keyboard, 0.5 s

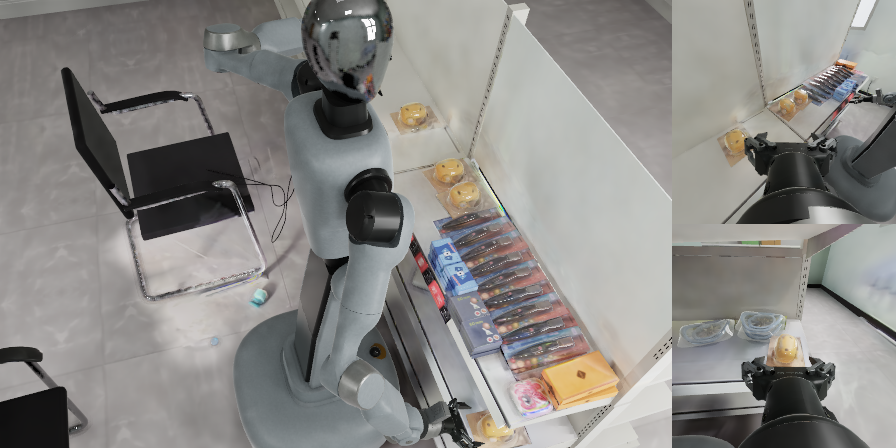R 405 1669 673, 79 58 20, 22 4 -97, 102. L 128 1220 1550, 66 67 -34, -46 1 -89, 102. Camera 1432, 0 76 65, 100 0 0

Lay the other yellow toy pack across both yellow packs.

R> d43 f20 w13 e1
